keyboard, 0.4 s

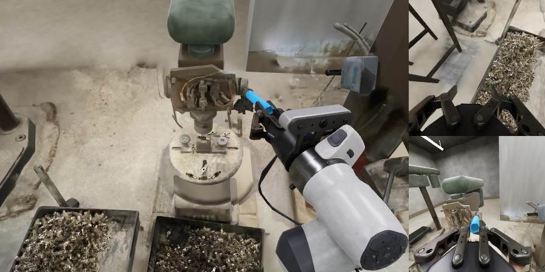R 129 456 470, -28 17 94, 96 12 27, 22. L -628 886 85, -17 89 42, 91 -2 42, 88. Camera 1259, 0 76 65, 100 0 0

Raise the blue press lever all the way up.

R> r10 w6 k1 e1 j1 x22
